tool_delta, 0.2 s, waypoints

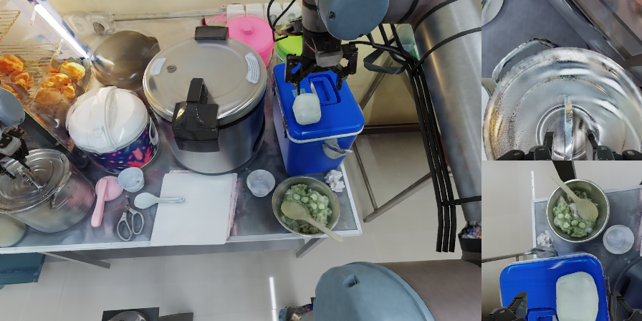R 183 450 451, 19 98 -3, -98 19 2, 87. L -646 640 335, 0 99 -10, 65 7 76, 36. Camera 874, -1 87 49, 100 1 0

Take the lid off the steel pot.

R500500500500500500501 L499499506500500500464
